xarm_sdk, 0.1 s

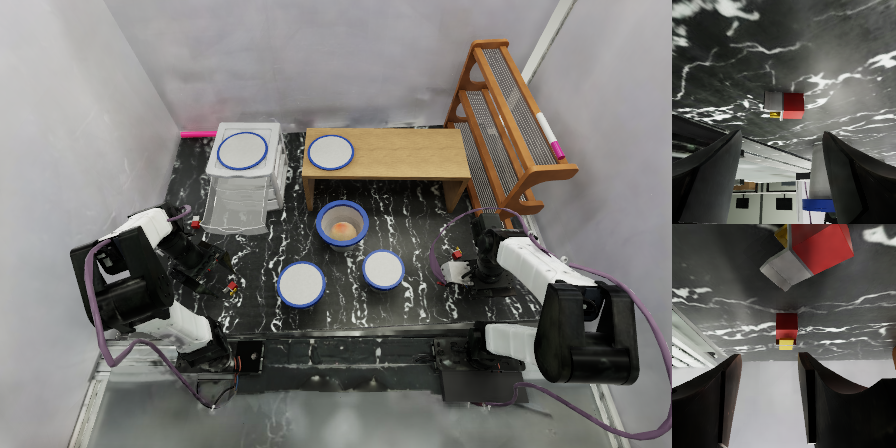R 162 -390 44, -3 -27 -96, 100 -1 -2, 45. L 181 324 48, -12 -22 -97, 87 -49 0, 62. Camera -122 11 846, 51 2 -86, 0 -100 -2
right.set_servo_cartesian([162.4, -390.2, 44.2, -178.7, 15.7, 89.6])
right.set_gripper_position(426)
left.set_servo_cartesian([180.9, 324.3, 47.8, 180.0, 14.7, 60.7])
left.set_gripper_position(589)

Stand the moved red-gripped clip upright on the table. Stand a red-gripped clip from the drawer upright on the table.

right.set_servo_cartesian([176.1, -385.3, 47.2, -180.3, 14.7, 88.7])
right.set_gripper_position(433)
left.set_servo_cartesian([180.6, 324.2, 47.6, 180.0, 14.7, 60.7])
